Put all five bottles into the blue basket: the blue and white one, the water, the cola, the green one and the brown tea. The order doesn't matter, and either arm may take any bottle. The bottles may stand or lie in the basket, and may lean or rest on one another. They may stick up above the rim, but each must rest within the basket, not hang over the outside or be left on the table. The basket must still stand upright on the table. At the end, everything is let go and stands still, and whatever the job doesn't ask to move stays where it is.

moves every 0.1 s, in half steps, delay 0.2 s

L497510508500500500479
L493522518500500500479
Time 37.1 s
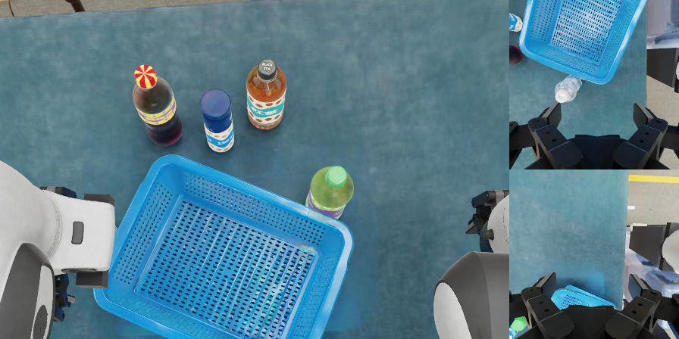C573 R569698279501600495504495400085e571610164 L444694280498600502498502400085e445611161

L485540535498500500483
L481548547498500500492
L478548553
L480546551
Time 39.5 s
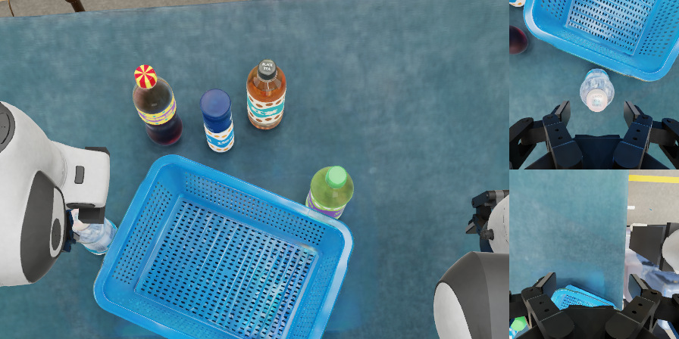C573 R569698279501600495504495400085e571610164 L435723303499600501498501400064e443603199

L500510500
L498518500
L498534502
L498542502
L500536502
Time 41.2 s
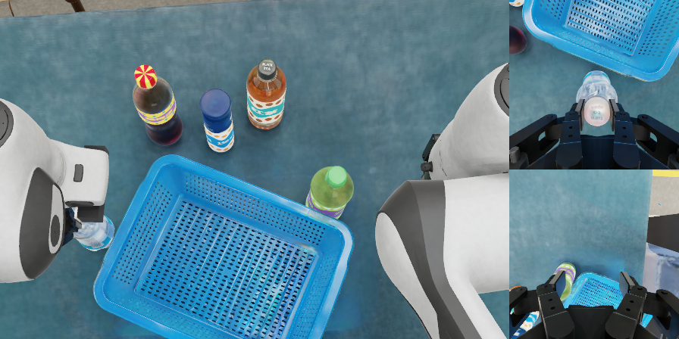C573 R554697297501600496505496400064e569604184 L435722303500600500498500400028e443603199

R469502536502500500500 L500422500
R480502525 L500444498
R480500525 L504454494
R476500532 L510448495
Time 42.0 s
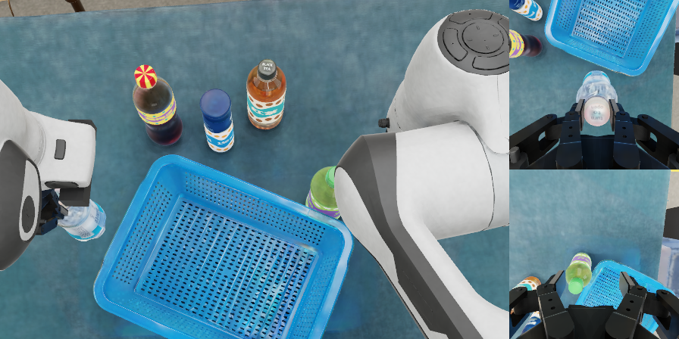C573 R545698310501600497505497400064e567603198 L437699302500600500498500400028e444603186

R456510557500500500500 L557482468
R460510555 L555500466
R460508553 L557510468
R458510555502500500500 L554522472
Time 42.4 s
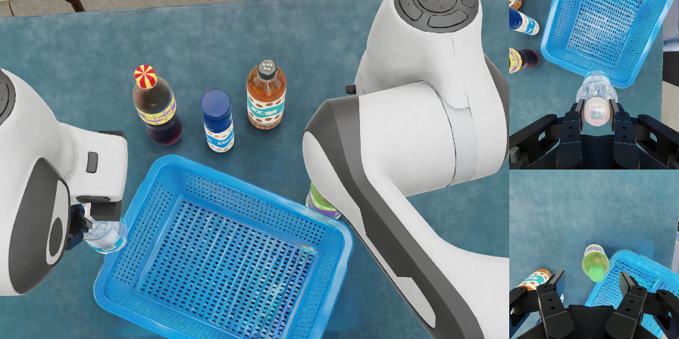C573 R536700320500600497505497400064e565604210 L448695296500600499497499400028e445605179

R458512555 L550528474
R460512553 L542540477
R460514553 L538546481
R460516553 L527552486
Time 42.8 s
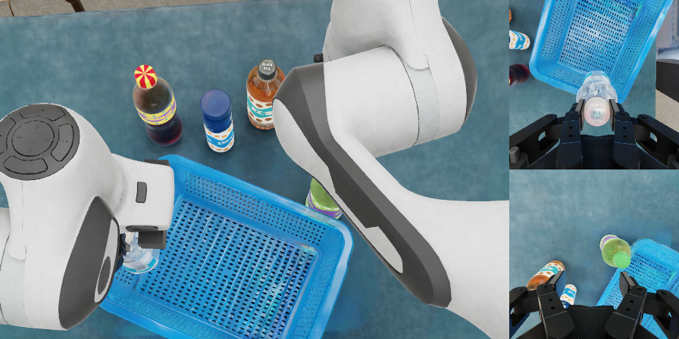C573 R528702331500600498505498400064e563607222 L459700289499600499497499400028e445606175

R460518553 L523558490
R460518553 L512562497
R460518551 L510564501
R460522551502502500500 L506558502
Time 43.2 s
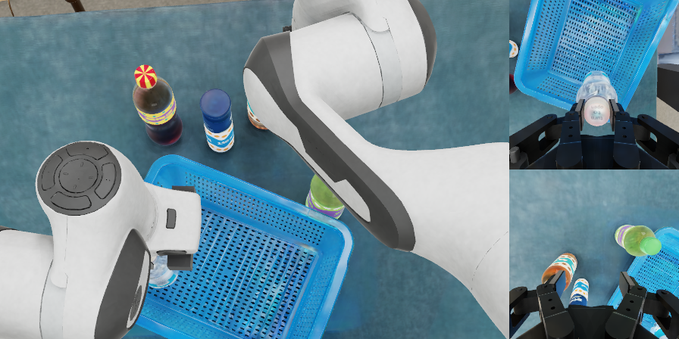C573 R521705341500600498505498400064e560611232 L464710286499600499498499400028e445605176

R464522550 L504552502
R478514530 L502528502
R482512525 L502520504
R482512523 L504516504
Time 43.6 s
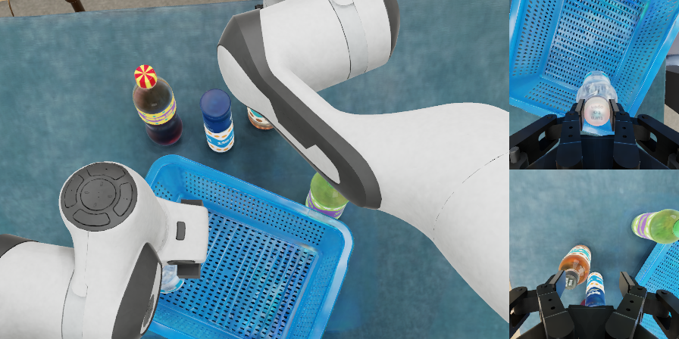C573 R513709351499600499504499400064e557617243 L465723286499600499498499400028e446604183

R478516528 L502522502
R487512517 L502514502
R493506512 L502506504
R493504510 L502504504
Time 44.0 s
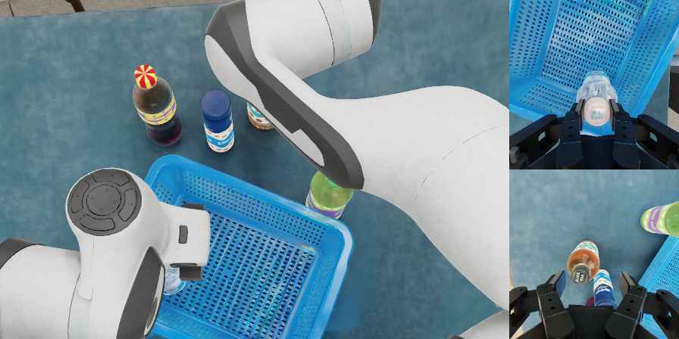C573 R508713356499600499504499400064e555622249 L465729286500600499498499400028e447603187

R489510511 L502508502
R491512513 L500508502
R495506508 L500504502
R495506508 L500504502
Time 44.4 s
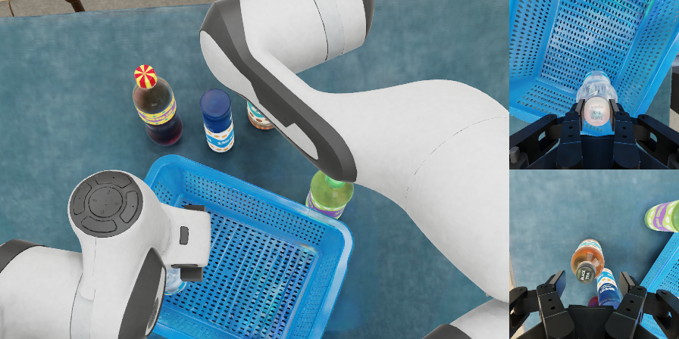C573 R507714358499600499504499400064e554624251 L465730286500600499498499400028e447603189

R493510508 L500504504
R493512510 L502506504
R496508506 L500502504
L500502502
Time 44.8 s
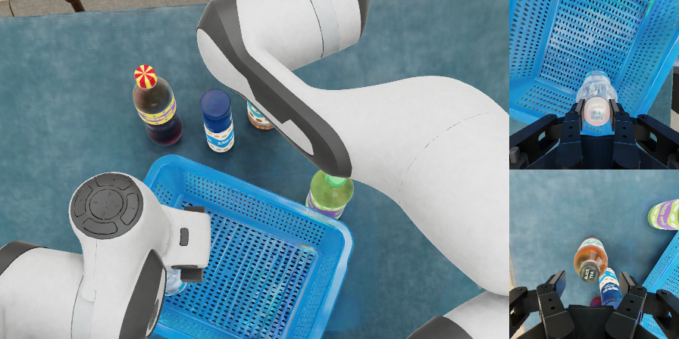C573 R506716360499600499504499400064e553625252 L465731286500600499498499400028e447603189

hold
hold
hold
R498508500 L500502500500500500528
R496518500 L500502500500500500528
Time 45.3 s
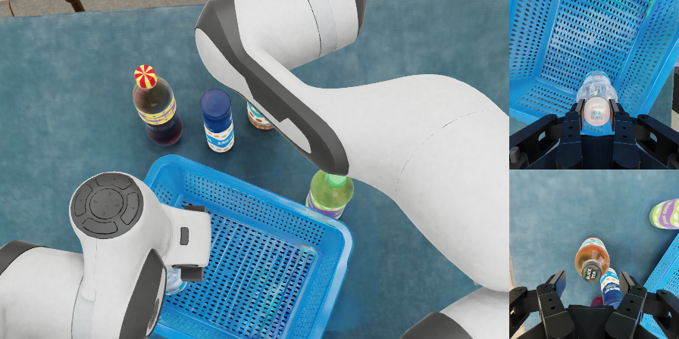C573 R505716360500600499504499400064e553626253 L465731286500600500498500400028e447603190

R498534500 L500488500500500500528
R500542502 L500472500500500500520
R500534502 L499444508500500500511
R498522502 L497430516
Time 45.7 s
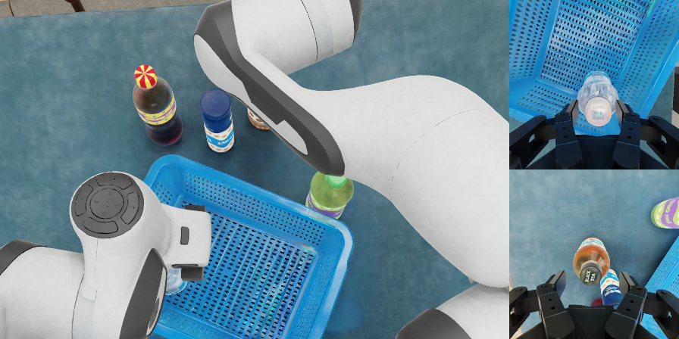C573 R505720360500600499504499400064e553627254 L465731286500600500498500400045e447603190

R498510500 L497450512
R500508500502500500460 L496464524498500500508
R500506502502500500460 L495466538500502500508
R500504500500500500460 L494454558500502500505
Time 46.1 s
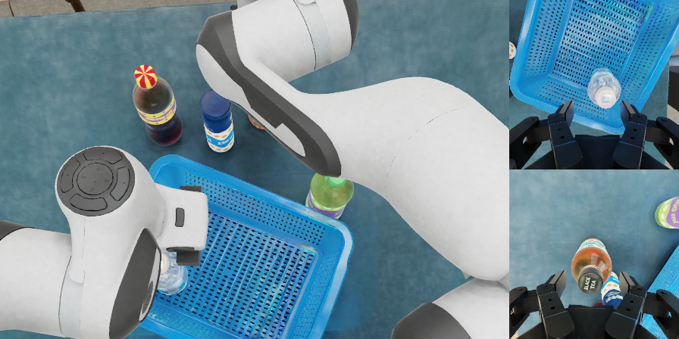C573 R505725360500600499504499400064e552628255 L465720289500600500498500400056e446604184

R500502500500500500460 L494458558
R500486500500500500460 L494470558
R500470500500500500470 L493472562
R500440494500500500472 L494474556
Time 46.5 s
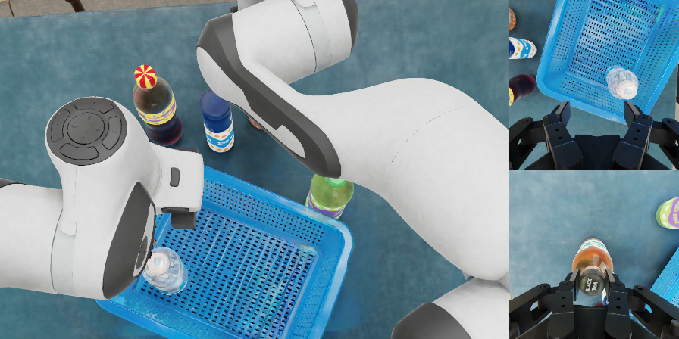C573 R505725360500600500504500400029e552628255 L464712300500600501498501400064e447603191

R501422492500500500472 L494478548
R501428488500500502472 L495484538
R503438482 L495486538
R506440476 L495484540
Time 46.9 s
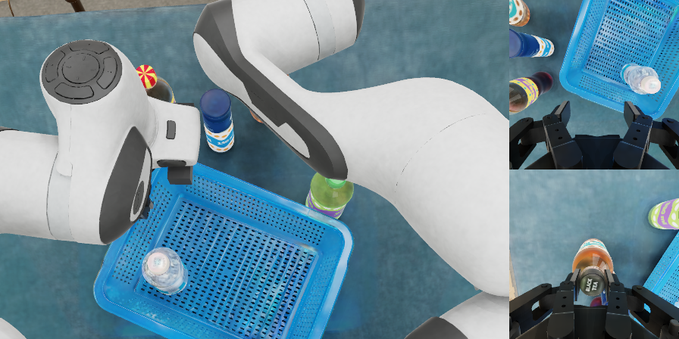C573 R505714359500600500504500400028e553625252 L463708312500600500498500400064e447603200

R506430468 L495484544
R505430462 L492482554
R507438458 L493482562
R510448453 L493484568
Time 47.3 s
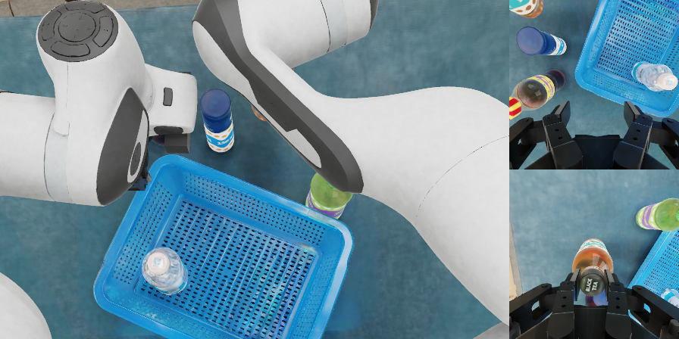C573 R506703355500600500504500400028e554620246 L463706319500600501498501400064e447603207

R510448449 L493486566
R508452444 L493488566
R506456440 L493488566
R507462438 L493492564
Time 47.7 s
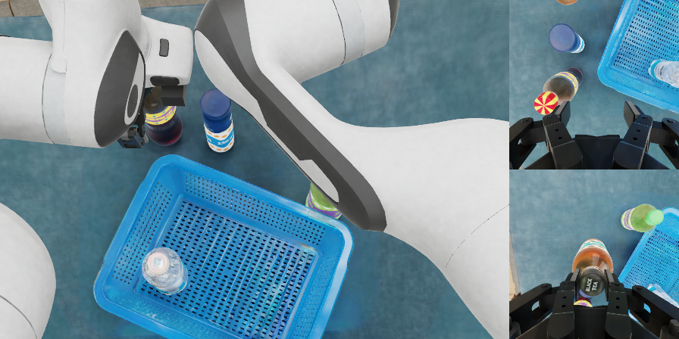C573 R508691344500600500504500400028e557613235 L461704335500600500498501400064e447606220

R507464436 L494494560
R507468434 L494496548
R505472434 L495498540
R501478432 L496502526
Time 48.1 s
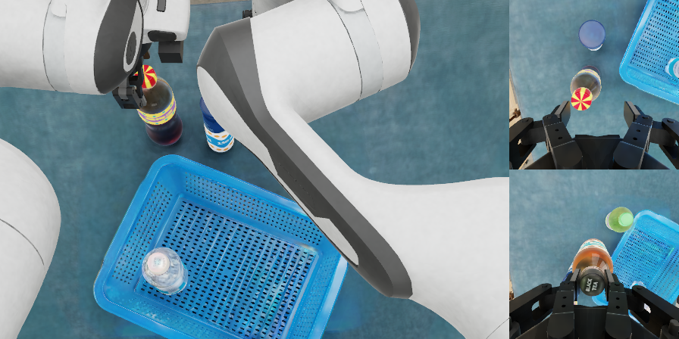C573 R510683332500600499504499400028e560607223 L460703348500600500498500400064e447610231

R501482430 L497506520
R499484430 L497502508
R499488428 L498496502
R495494429 L498492498
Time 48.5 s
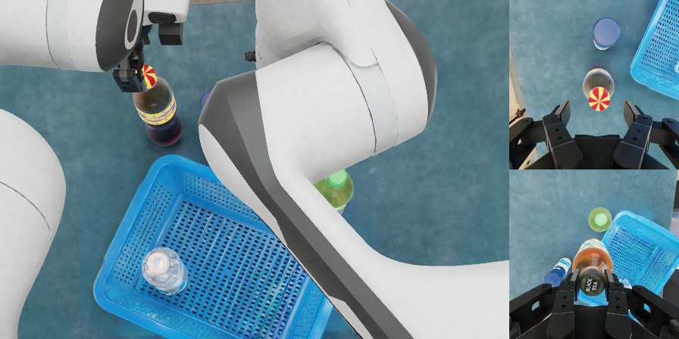C573 R510679318500600499504499400028e562604210 L460705353500600500498500400064e447613237

R495498429 L498494496
R493502431 L498496498
R491506431
R489514431
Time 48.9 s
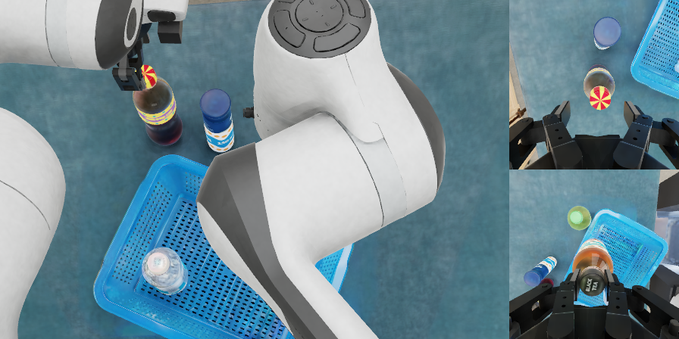C573 R510679303500600499504499400028e565603197 L460704353500600500497500400064e447613237

R489518433
R488524439
R488528441
R486536445
